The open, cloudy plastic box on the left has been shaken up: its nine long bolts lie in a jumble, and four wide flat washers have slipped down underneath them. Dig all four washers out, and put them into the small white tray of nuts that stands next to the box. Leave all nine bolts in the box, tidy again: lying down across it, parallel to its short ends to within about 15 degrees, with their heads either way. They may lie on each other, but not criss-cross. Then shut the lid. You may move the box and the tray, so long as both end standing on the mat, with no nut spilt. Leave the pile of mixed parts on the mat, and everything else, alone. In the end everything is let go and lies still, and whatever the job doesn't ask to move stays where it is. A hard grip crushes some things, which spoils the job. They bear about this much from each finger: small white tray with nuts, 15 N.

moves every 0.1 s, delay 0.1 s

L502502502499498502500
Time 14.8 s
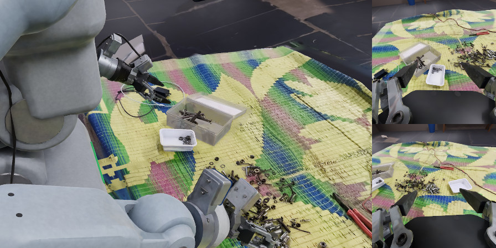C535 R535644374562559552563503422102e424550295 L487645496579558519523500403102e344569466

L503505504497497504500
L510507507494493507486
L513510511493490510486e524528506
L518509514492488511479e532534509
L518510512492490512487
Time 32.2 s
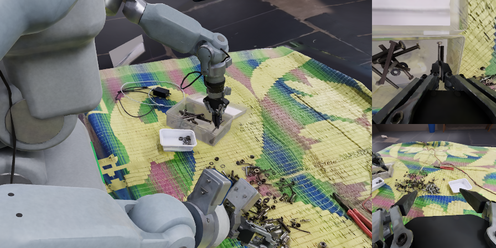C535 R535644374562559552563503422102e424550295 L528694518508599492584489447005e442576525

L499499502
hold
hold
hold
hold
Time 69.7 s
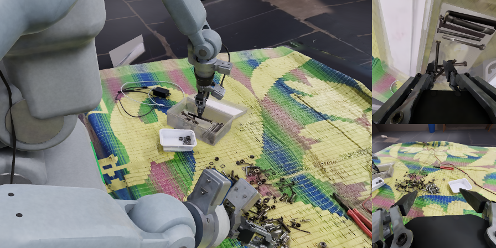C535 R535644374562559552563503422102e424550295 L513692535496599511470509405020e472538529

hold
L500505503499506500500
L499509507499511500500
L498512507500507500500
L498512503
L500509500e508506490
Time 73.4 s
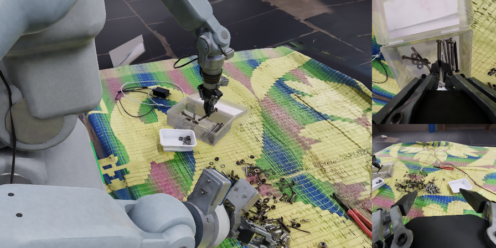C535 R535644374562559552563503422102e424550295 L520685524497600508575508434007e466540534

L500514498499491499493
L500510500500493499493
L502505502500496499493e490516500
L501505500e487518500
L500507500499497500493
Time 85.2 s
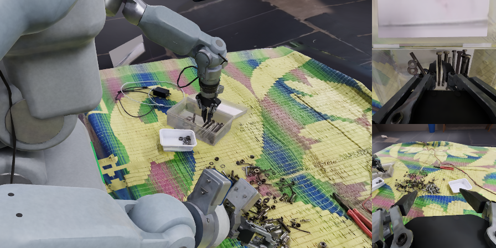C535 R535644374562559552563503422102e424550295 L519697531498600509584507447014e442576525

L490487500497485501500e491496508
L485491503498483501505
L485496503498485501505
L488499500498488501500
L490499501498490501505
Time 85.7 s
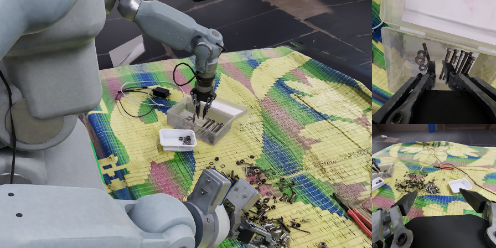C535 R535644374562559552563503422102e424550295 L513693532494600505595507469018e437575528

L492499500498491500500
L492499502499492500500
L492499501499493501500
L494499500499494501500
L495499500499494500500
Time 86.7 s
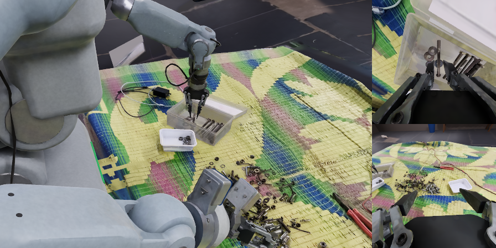C535 R535644374562559552563503422102e424550295 L507692533492600500599507489022e432576529

hold
L500504499
L499508499
L498511499
L498511499
L498509499
L499507499
L499504499500501501478
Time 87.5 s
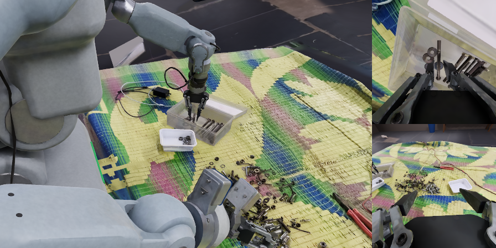C535 R535644374562559552563503422102e424550295 L507696533493600500599507490022e433577528

L499502499500501501478
L500501500500501500486
L500501500500500500493
L500501500500500500493
L500500500500500500493
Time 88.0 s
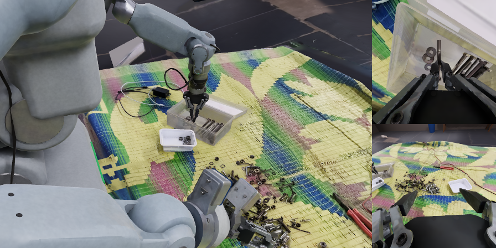C535 R535644374562559552563503422102e424550295 L507697533492600500599508489007e434577527

L501494500
L502488499
L508481496500504500493
L513478493499507499493
L521484487499512499493
L522493483499516499493
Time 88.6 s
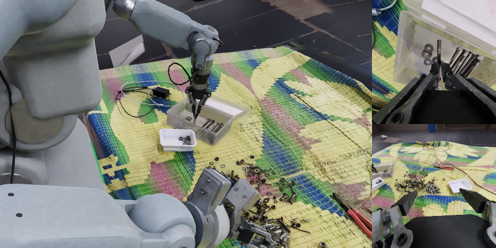C535 R535644374562559552563503422102e424550295 L509691531492600500598508484007e434576529

L524499479498517499493
L520500484499514500493
L516500489500511500493
L513501491499509500493
L510503493499508500493
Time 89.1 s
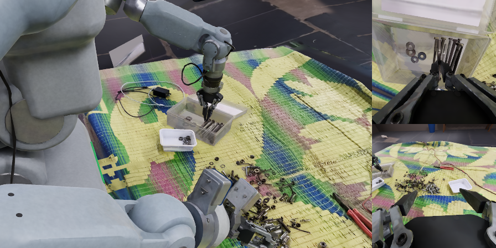C535 R535644374562559552563503422102e424550295 L519690522492600500590507458007e443576525

L508502495500506500493
L507502495500505500493
L507501495499505500493
L505501497499503500493
L504502498500503500493e507494502
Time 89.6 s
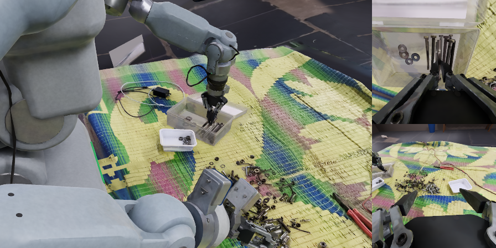C535 R535644374562559552563503422102e424550295 L522691519492600500586507449007e447576523

L504504497500504500493e508494501
L504503498500503500493
L502501499
hold
hold
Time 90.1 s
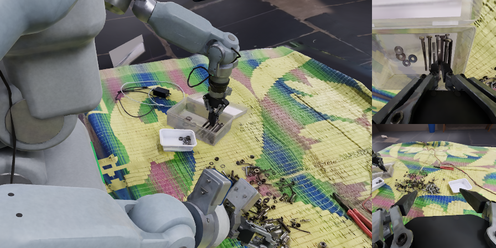C535 R535644374562559552563503422102e424550295 L523692518492600500584507446008e450574523

hold
L500504500
L500508499
L499511499
L498512499
L497508500500500500514
L497504500500500500507
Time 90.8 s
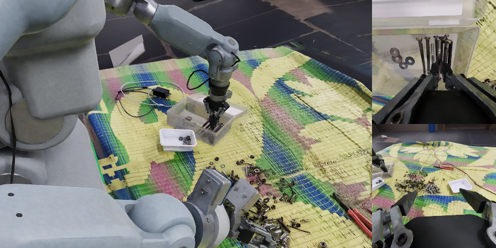C535 R535644374562559552563503422102e424550295 L524696518492600500584506445008e451575521

L498501499500500500505
hold
hold
hold
L499496501500502500500
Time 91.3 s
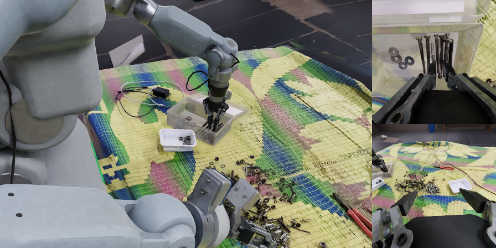C535 R535644374562559552563503422102e424550295 L523696518492600500583506445015e451575522

L499491501500505500500
L496488503499510500500e497488514
L495487505499514500500e496484518
L491491508499518500508
L489496507498520500508
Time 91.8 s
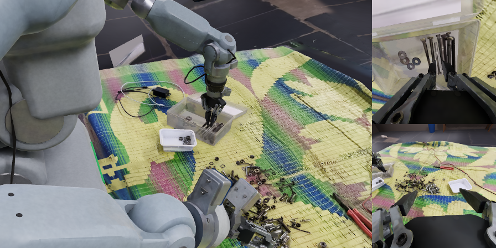C535 R535644374562559552563503422102e424550295 L521692520492600500576506436015e449572526

L486498508498519500511
L486498509499519500507
L486497509499520500509
L485497511499521500506
L483497513500520501509
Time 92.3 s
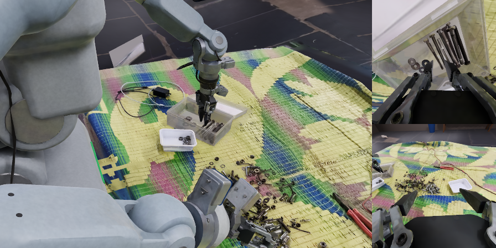C535 R535644374562559552563503422102e424550295 L515691523493600498547502412029e450559534

L484498513500517501507
L490498508500512501500
L492500507500510501505
L494501503499510500500
L494501503499509500500
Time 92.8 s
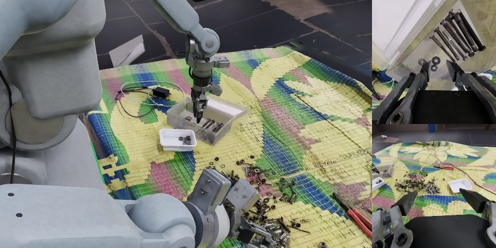C535 R535644374562559552563503422102e424550295 L509691528492600499524501403039e456548537

L495501502499507500500e513486498
L495503503500506500500e517486496
L497504504501506500500
L498503501500504501500
hold
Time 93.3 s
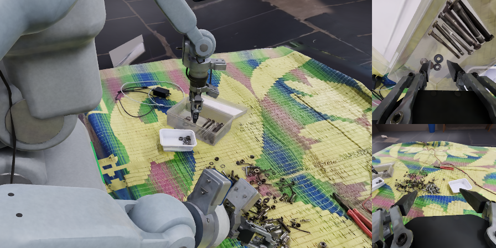C535 R535644374562559552563503422102e424550295 L506693529492600499512500401040e460544537

Le507495497
Le506495498
L502499501
hold
hold
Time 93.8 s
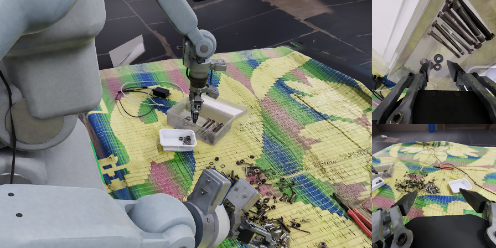C535 R535644374562559552563503422102e424550295 L506693529491600499511500401040e462543536

hold
hold
hold
hold
L500503500
L501506500
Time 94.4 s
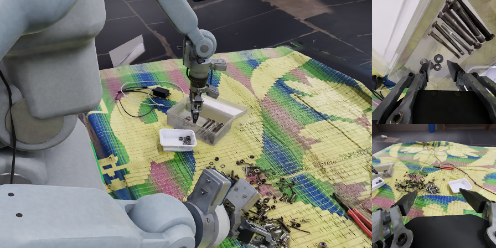C535 R535644374562559552563503422102e424550295 L506693529491600499511500401040e462543536

L499508500
L498509500e512499492
L497507501e514496491
L498504504
L499504504
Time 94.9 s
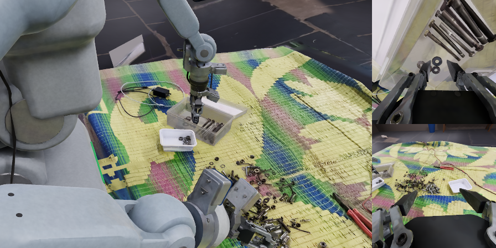C535 R535644374562559552563503422102e424550295 L507696528492600499512500401040e466543532

L499505501
L498506499e510498493
L500500500
L500500500500500500500
L499500499
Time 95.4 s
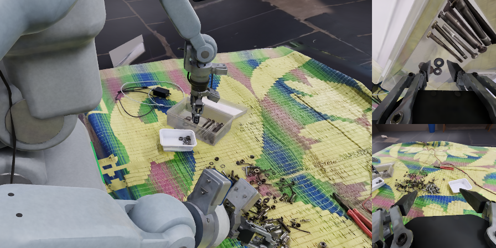C535 R535644374562559552563503422102e424550295 L507697529492600499512500401040e469543530

L498500499
L498500500500500500494
L498500500500500500494e495502503
L498500500500500500487e495502503
L498500498499499500487
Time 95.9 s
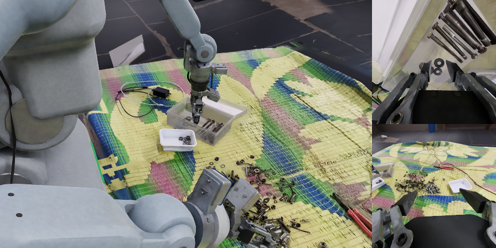C535 R535644374562559552563503422102e424550295 L507697529492600499512500401034e468543531

L499500498500500501487
L499500500500500500487
L501500500500500500487
L501500500500500500487
L500500500500500500494
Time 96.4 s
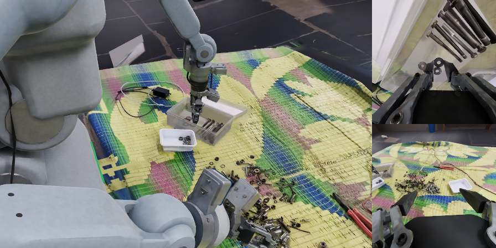C535 R535644374562559552563503422102e424550295 L507697528492600498513499401024e468543531

L500500500500500500494
L501491501500500500494
L501483501500500500504
L503466498
L502455494500499500500e498458513
